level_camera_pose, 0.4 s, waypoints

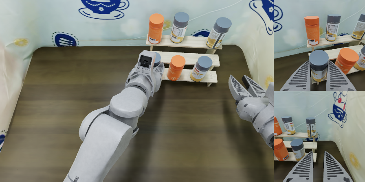R 327 505 284, 4 45 89, 100 0 -4, 34. L 50 544 380, 25 56 79, 95 0 -30, 54. Camera 663, -2 90 44, 100 2 0
R582626321504545589600500496034 L512636345525556579595500470054

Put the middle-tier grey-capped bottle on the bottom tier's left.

R582626321504545589600500496035 L513637345525556579595500469072
